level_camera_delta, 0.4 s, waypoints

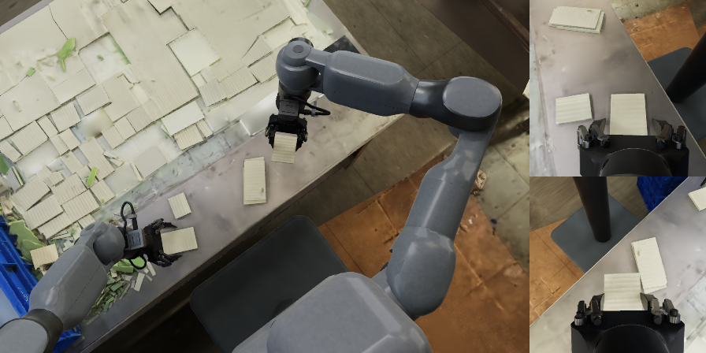R 51 1294 334, -4 94 -35, -99 0 13, 60. L -238 1389 95, 46 88 11, 22 0 -98, 78. Camera 1400, 0 98 19, 100 0 0

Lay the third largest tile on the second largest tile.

R500499501500500500489 L500500500500500500470
